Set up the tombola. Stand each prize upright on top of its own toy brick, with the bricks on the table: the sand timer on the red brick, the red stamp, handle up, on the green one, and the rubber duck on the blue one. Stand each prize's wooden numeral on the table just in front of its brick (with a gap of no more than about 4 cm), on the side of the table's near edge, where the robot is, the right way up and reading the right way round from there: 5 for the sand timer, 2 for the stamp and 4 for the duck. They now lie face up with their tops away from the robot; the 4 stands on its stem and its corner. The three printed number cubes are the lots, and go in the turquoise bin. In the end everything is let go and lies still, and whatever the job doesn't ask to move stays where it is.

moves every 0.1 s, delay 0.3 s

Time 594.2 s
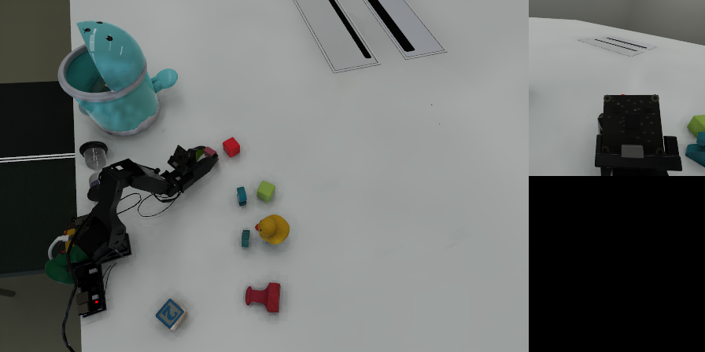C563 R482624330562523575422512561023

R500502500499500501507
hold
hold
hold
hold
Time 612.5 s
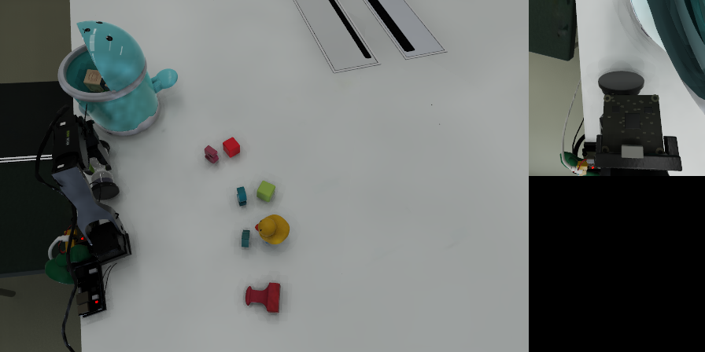C563 R433627318508598482407500463020

R503479493
R500493500503500501490
R500498500
R500498501
R500498501
R500497501
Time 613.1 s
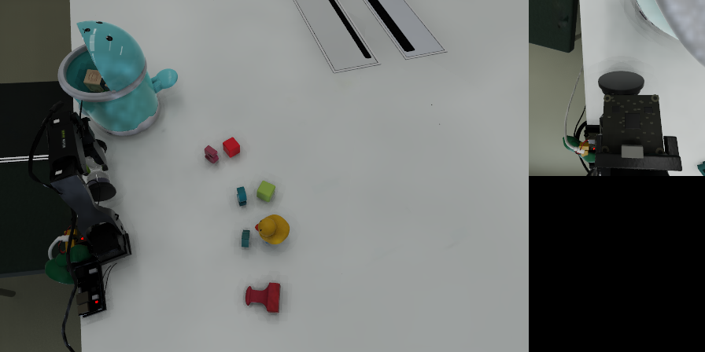C563 R434622315509597479407500463020

R500498500
hold
hold
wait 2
R505498503506505502490
R510496505511510504490
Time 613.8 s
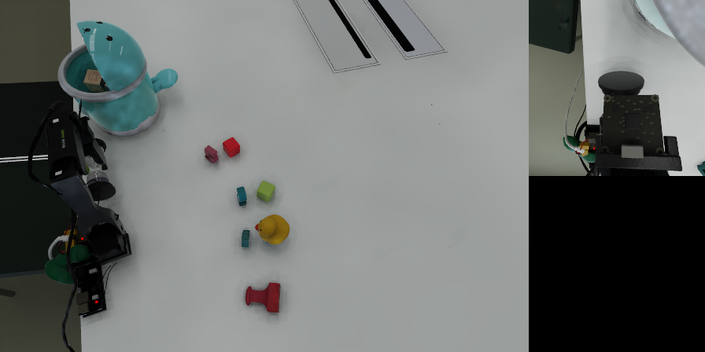C563 R434621315508598480407500463020

R512495505513512505490
R512496504514512504490
R513496504514512504490
R513495504514511503490
R512495505515511503490
R512495506515511502490
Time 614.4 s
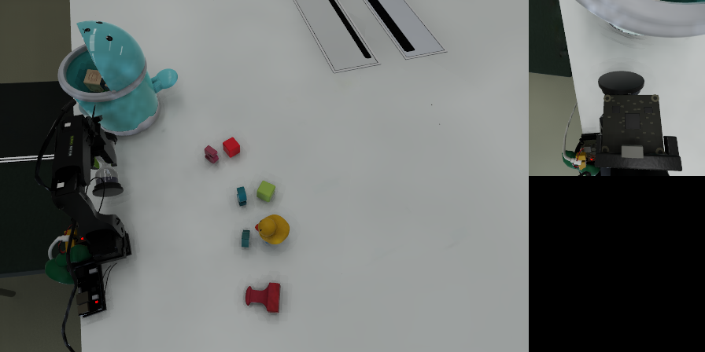C563 R439619317499600503402500480020

R513494507515511501490
R513494508516511501490
R513495509516511500490
R514495509515511499490
R515494509515511499490
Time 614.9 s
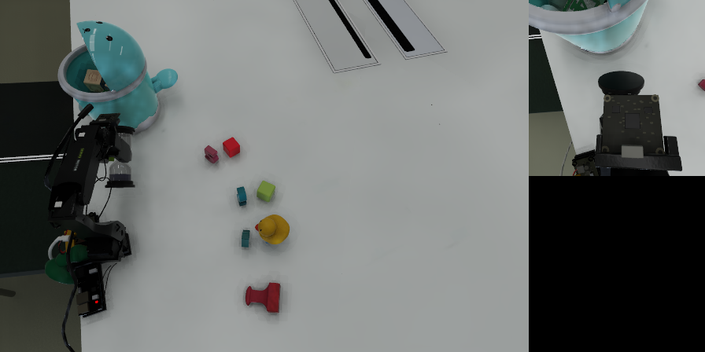C563 R446616320499595530400499500020

R516493509516511498490
R517493510516511497490
R517493510516510497490
R518493510516511496490
R519494509515511496490
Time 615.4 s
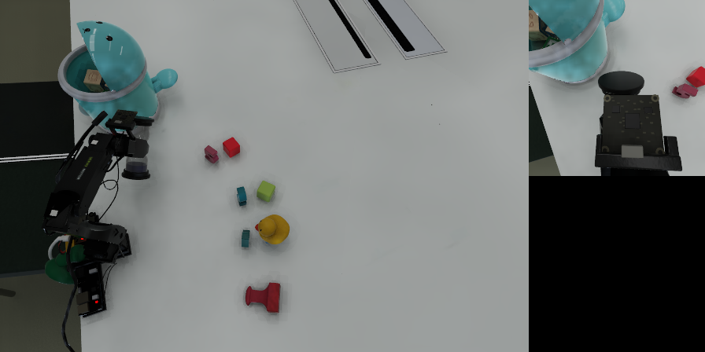C563 R454613325510584554402499520020

R521493509515511495490
R522494509515511494490
R524494510515511493490
R525494509514511493490
R527492509514511493490
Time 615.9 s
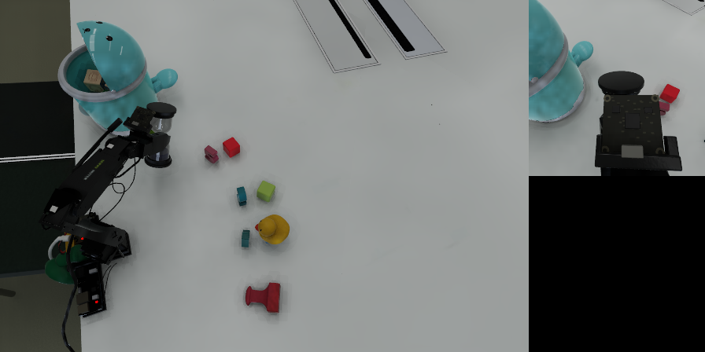C563 R464610330528564572408499538020

R528490510515511492490
R530490509515511491490
R529491507514510491490
R519493504509506493490
R515494503507505494490
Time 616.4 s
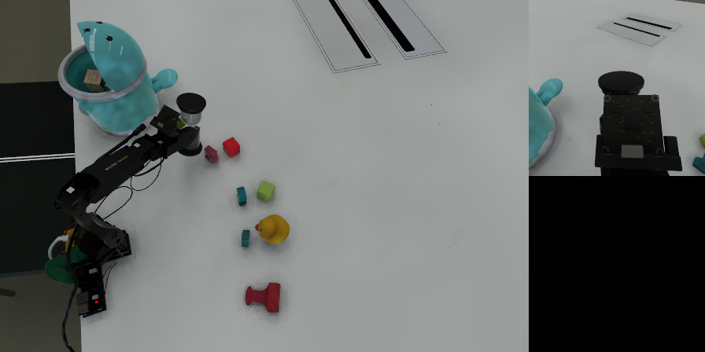C563 R478608334549543576416499555020

R517493503509506493490
R517494502508506493490
R514494501507504495490
R511494501506503495490
R507494502505502496490
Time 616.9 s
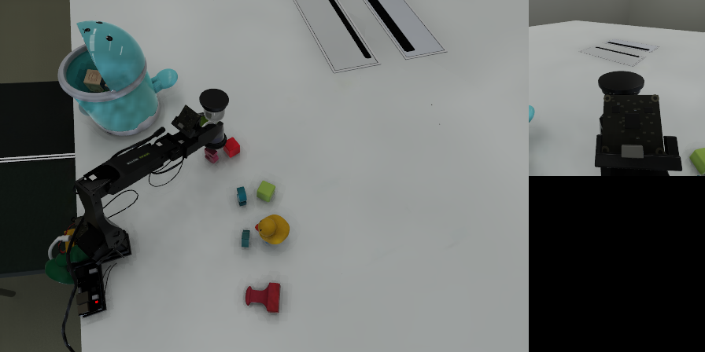C563 R486607336560530574422499563020

R505498501504501497490
R505500500504502496490
R505502500504502497490
R505503500503502497490
R504501500502501498490
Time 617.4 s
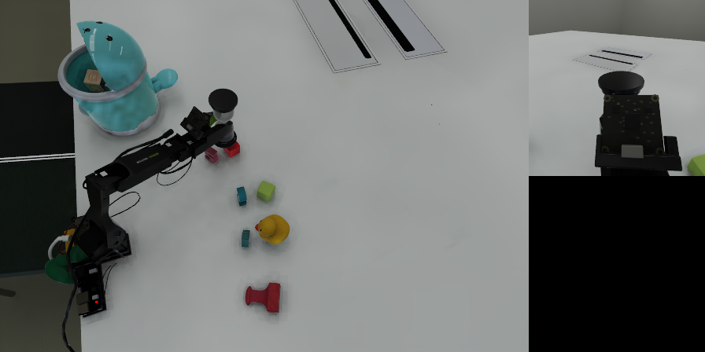C563 R489607336564523573425499566020

R502498500502501498490
R501497500503501498490
R502496500503501498490
R502497500
R502497500
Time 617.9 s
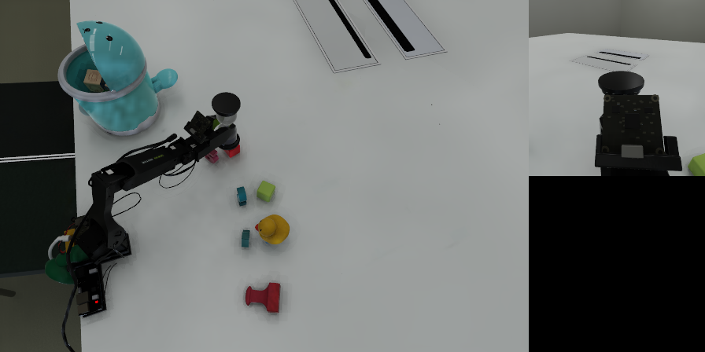C563 R490609336564523573425499566020

R501497500
R501498500
R501498500
hold
hold
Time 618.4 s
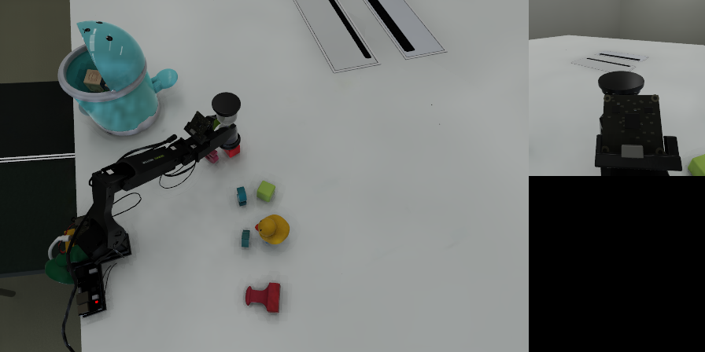C563 R490608336565521573425499567020

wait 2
R501504501
R502508502
R502509501
R501507501
R500506500
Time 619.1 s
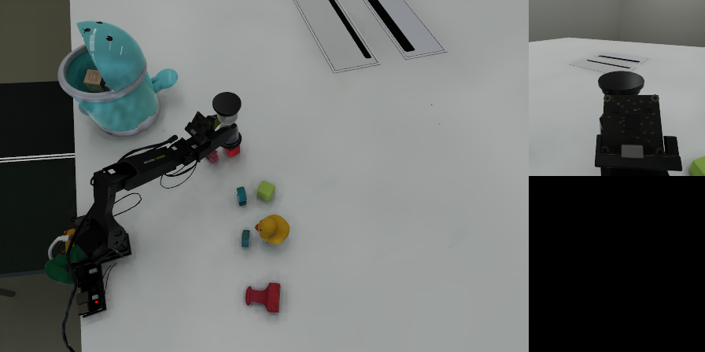C563 R491610337565520573426499567020

R500507500
R500506500
R500506499
R499506499
R499505499498500501514
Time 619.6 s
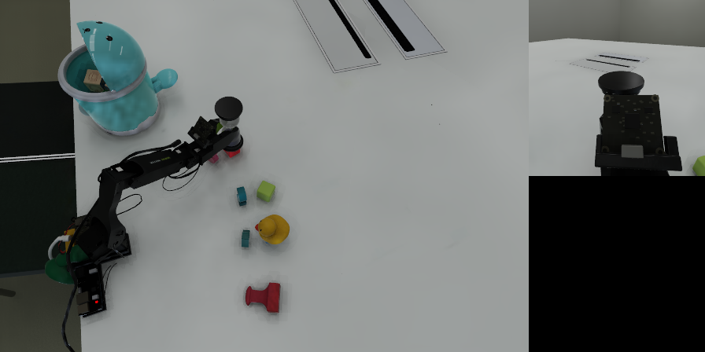C563 R492612337566519573426499567020

R499505499497500502513
R499505500498500502511
R499505500498500502505
R499505499497500502500
R499504499
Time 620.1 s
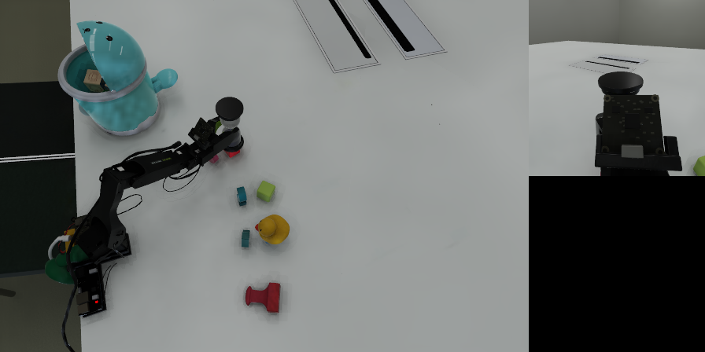C563 R492612337566516573426499567030

R499504500
R499503500
hold
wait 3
R502500499
R503500497500502501500
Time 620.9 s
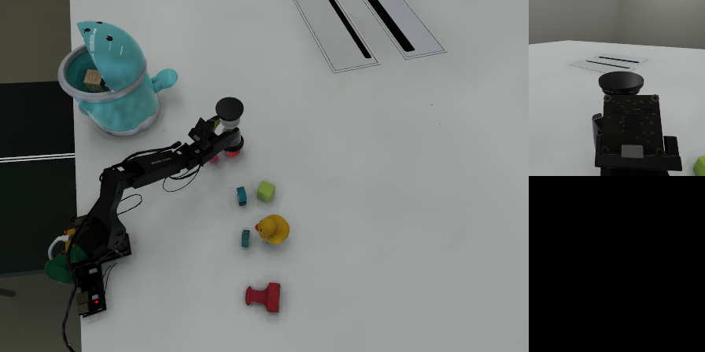C563 R492612337566517573426499567031

R497497491
R490495486
R491492476498505501500
R495491468496509502500
R507493469494513504500
R517496473492515506500
R520494474492516505505
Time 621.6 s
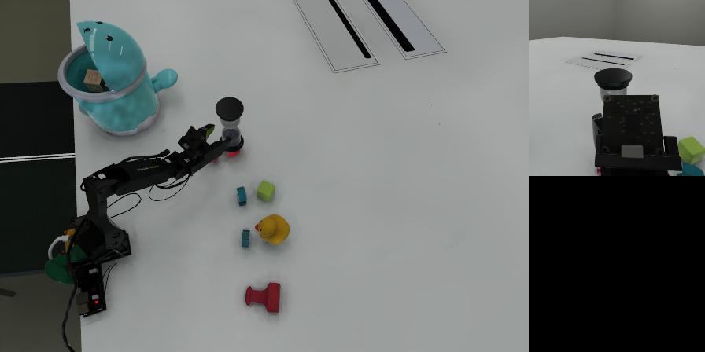C563 R489609327571521568431500572031

R520493474493515505505
R518493473494516505505
R517494472494515506500
R515495470495516507500
R514495469495516507500
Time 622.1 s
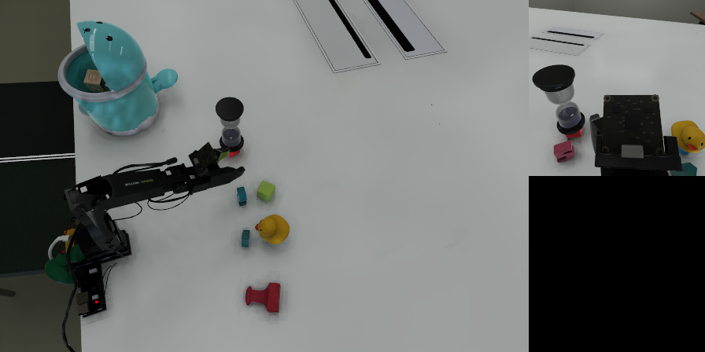C563 R498609313581542540453506588035

R512496468495515508500
R510497468496515508500
R507498467496515509500
R506499466497515509500
R504501465498516509500
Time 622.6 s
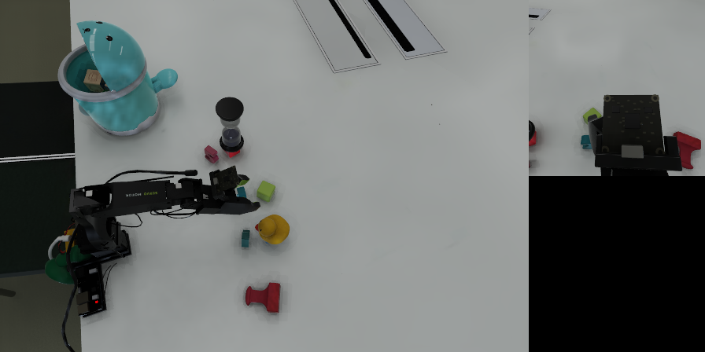C563 R504607296581557512479510597036

R501504465498516510500
R499511467499514509500
R497516471500513508500
R497516479500509507500
R497515485500506505500
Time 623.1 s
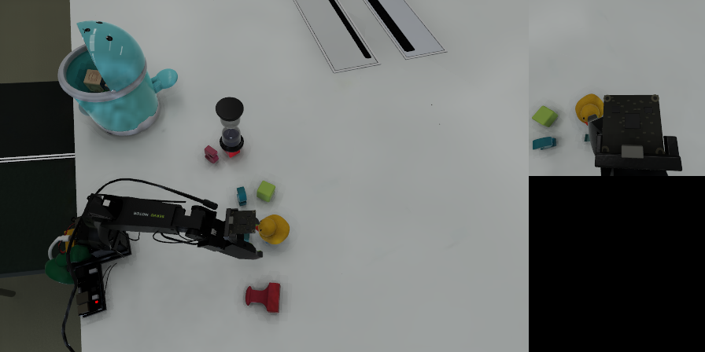C563 R505609278569572488504513599036

R497515488501505504500
R497514491501504504500
R498511493501503502500
R498508494500503502500
R499507494500503502500
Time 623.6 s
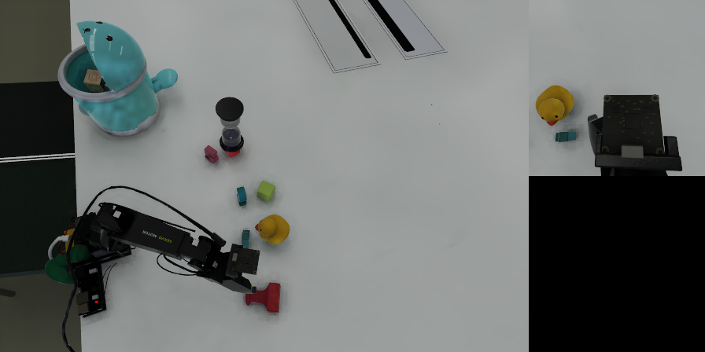C563 R504617270560578481514513598036

R499507495
R499506495500502501500
R498506495501502502500
R499506496
R500503497
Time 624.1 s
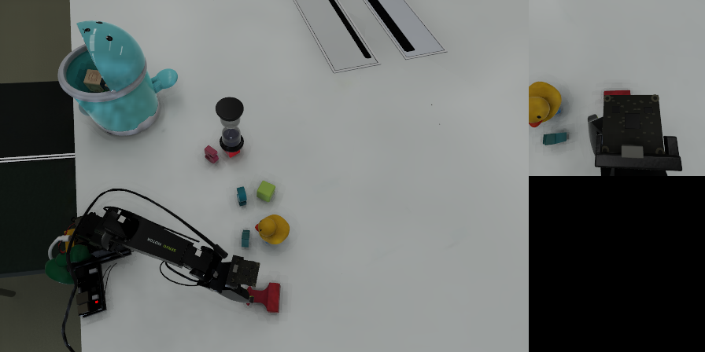C563 R503620268557580479518513598036

R500502498
hold
hold
hold
hold
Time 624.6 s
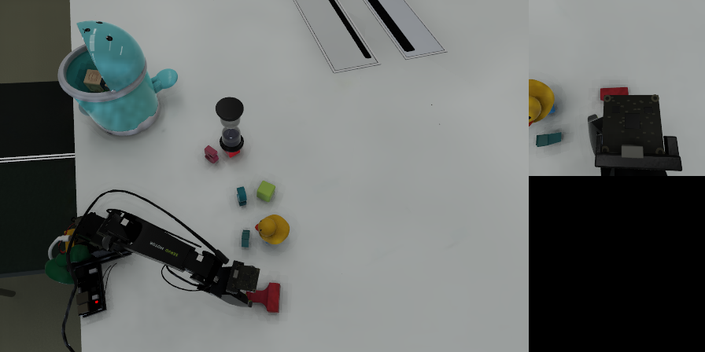C563 R503622267555581479518513597036

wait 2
R503507499
R505515498
R505516498
R505514498
R504510499
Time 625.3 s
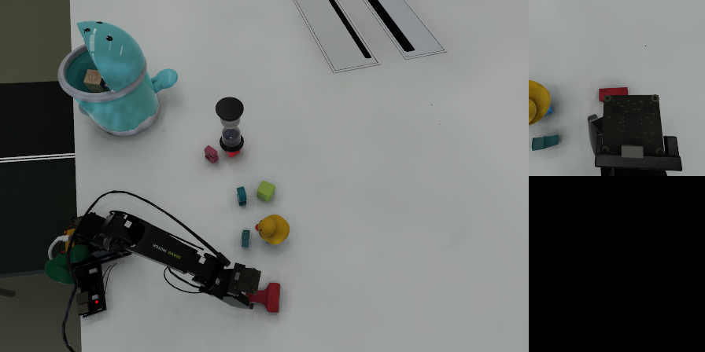C563 R504625266555581478519513597036

R502506499
R501502500500500499463
R500500500500500499463
R500499500500500500471
R500500500501500500481
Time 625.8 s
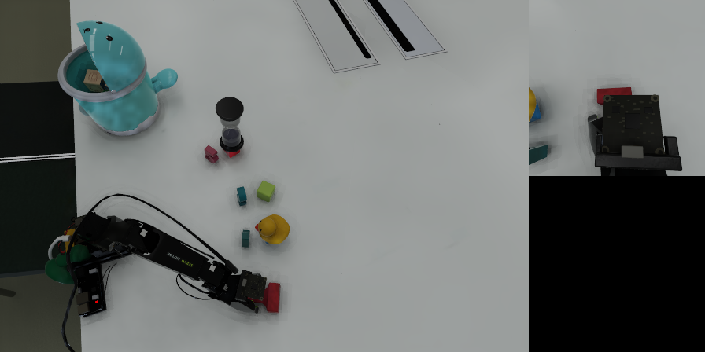C563 R505630265555580478519513597029

R500500500500500500481
R500499501500500500481
R499485501
R497472501
R500478500
R503491499499500497490
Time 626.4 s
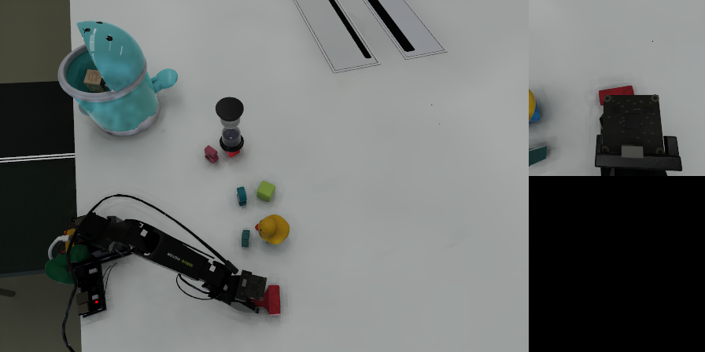C563 R504629266552583479518513597019

hold
R501498500
R501498500
hold
R497493505502502497490
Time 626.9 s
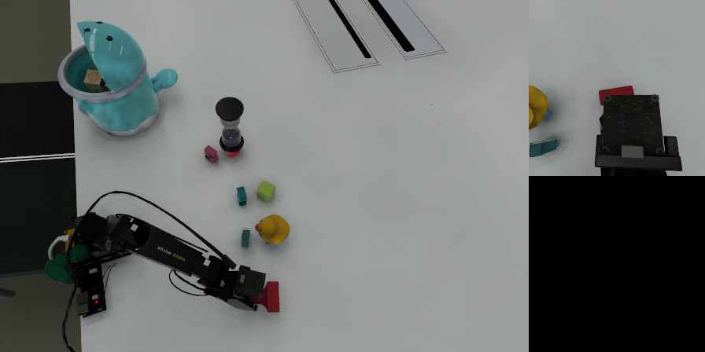C563 R505624266554581478519513597019

R492488510505504496490
R485479514507508494490
R481474517510511492490
R483476516511511492490
R486481514511511493490
R490486512512511493490
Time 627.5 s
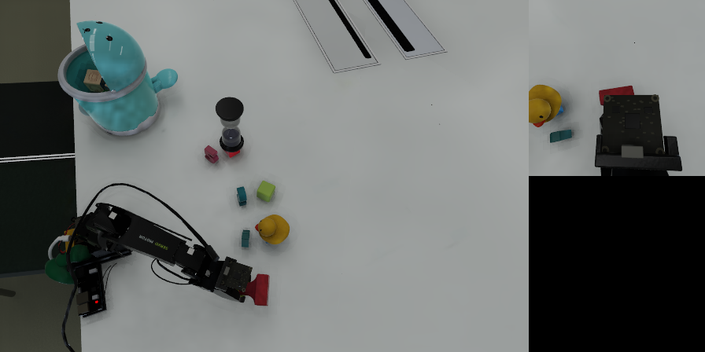C563 R499616270558579479533501594019

R494490511512511492490
R496493510512510493490
R498495509513510493490
R500496509513510493490
R501497509513509493490
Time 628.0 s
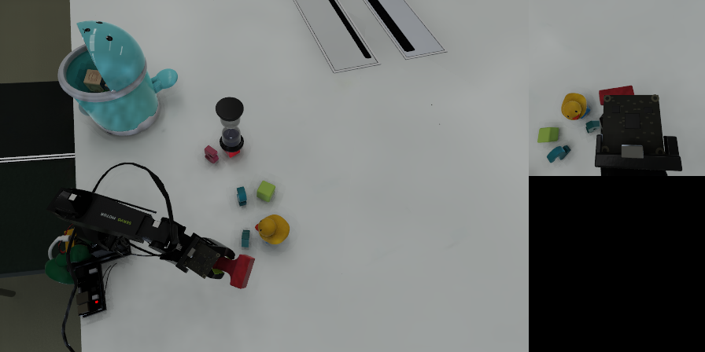C563 R494609275563576483553474581019

R501498509513509493490
R502499509513509494490
R502499508514509494490
R502499508514509494490
R502499509514508494490
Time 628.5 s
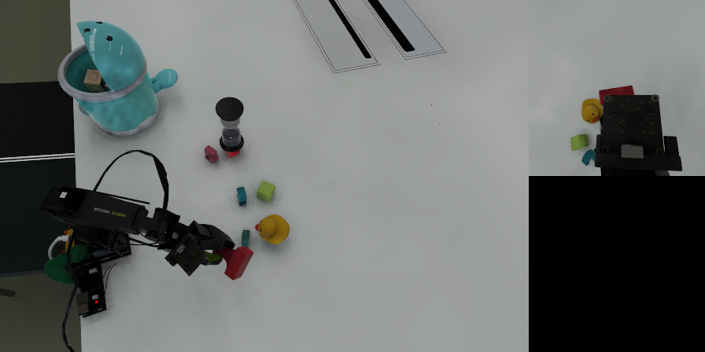C563 R494609279568572488564449558019

R501499509515508494490
R501499509515508495490
R501499509515507496490
R501498509515507495490
R501498509515507495490
